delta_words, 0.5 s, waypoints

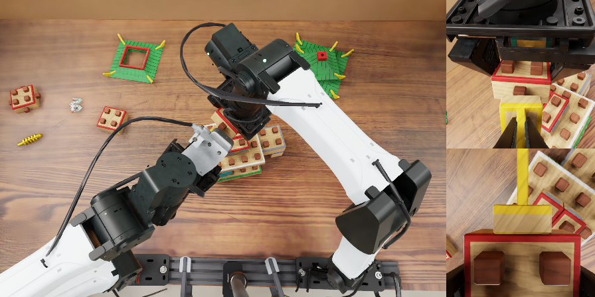R 16 619 312, -18 97 17, 68 25 -69, 63. L -30 577 238, 44 44 78, 75 30 -59, 5. Camera 837, -1 93 36, 100 1 0

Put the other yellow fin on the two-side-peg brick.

R right 0 close 40 L right 7 down 8 away 12 cw 2 tipright 1 close 5
